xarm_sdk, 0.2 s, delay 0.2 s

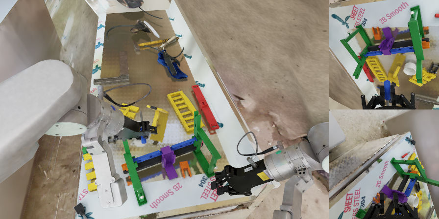R 311 -94 182, 10 68 -73, 40 64 65, 17. L 437 82 265, 34 -39 -86, 15 92 -36, 11. Camera 121 71 694, 68 -10 -73, -15 -99 0
right.set_servo_cartesian([310.5, -94.4, 181.9, 138.2, -11.7, 158.6])
right.set_gripper_position(206)
left.set_servo_cartesian([437.3, 82.0, 265.5, -157.5, 21.9, 179.6])
left.set_gripper_position(138)

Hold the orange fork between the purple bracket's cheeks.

right.set_servo_cartesian([293.4, -75.7, 158.3, 145.4, -1.7, 168.3])
right.set_gripper_position(203)
left.set_servo_cartesian([437.2, 81.9, 265.3, -157.6, 21.9, 179.6])
left.set_gripper_position(0)
